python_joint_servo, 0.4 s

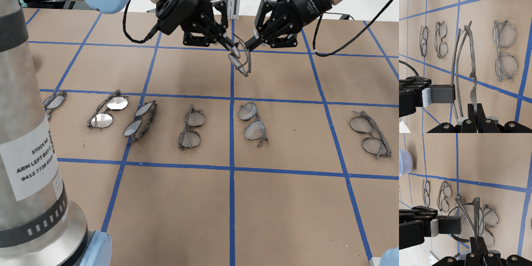R joints 91 -74 105 -112 -42 -7, 514 -28 187, -13 75 -65, 2 -66 -75, 3. L joints -92 -104 -112 -49 43 -190, 525 24 182, 2 -74 -67, -10 67 -74, 4. Camera -134 47 572, 69 4 -72, 6 -100 1
right.servo_j([1.591, -1.295, 1.841, -1.960, -0.727, -0.128])
right.gripper.move(0.003)
left.servo_j([-1.607, -1.817, -1.958, -0.859, 0.750, -3.314])
left.gripper.move(0.004)

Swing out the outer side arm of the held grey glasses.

right.servo_j([1.544, -1.444, 2.006, -2.260, -0.738, 0.008])
right.gripper.move(0.000)
left.servo_j([-1.605, -1.817, -1.956, -0.869, 0.744, -3.574])
left.gripper.move(0.000)
